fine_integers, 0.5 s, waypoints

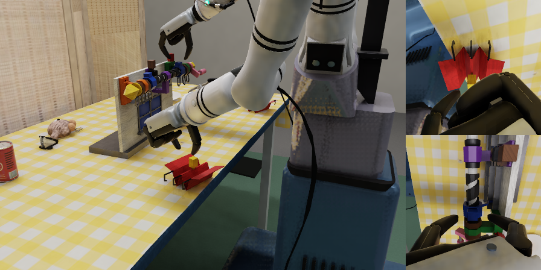R 431 -67 238, 0 1 -100, 100 4 0, 43, tips -7 68 134, -6 132 141, -14 89 85, -32 88 81, -51 93 79. L 260 240 89, -15 -47 -87, 95 -32 1, 35, tips 14 67 134, 15 124 141, 20 86 84, 37 87 77, 55 94 72. Camera -49 878 391, 36 -86 -35, -92 -39 0
43134,-6716,23766,-21756,-22550,-37,4308,-711,6800,13438,-575,13157,14141,-1387,8862,8548,-3188,8800,8114,-5110,9347,7882,26013,23961,8854,22552,16216,-5847,3517,1361,6704,13423,1544,12438,14096,2019,8614,8378,3739,8738,7726,5548,9410,7247

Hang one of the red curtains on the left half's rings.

43128,-6715,23760,-21753,-22543,-26,4970,-714,6865,13428,-573,13090,14127,-1385,8862,8541,-3188,8800,8113,-5107,9348,7868,25007,21882,5376,22540,16217,-6045,3220,1361,6697,13424,1544,12444,14098,2019,8614,8377,3739,8738,7725,5551,9409,7255
